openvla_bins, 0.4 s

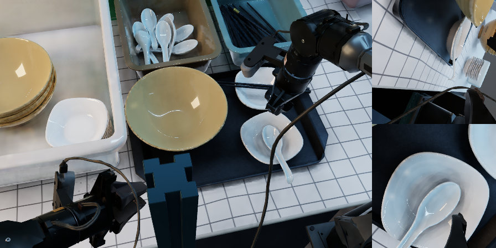R 194 -49 798, -3 42 91, 62 -71 35, 44. L -82 119 654, 69 -21 69, 22 -85 -48, 24. Camera 763, 0 -54 -84

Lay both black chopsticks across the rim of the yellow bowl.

136 98 152 126 100 64 119 128 128 128 128 128 128 65
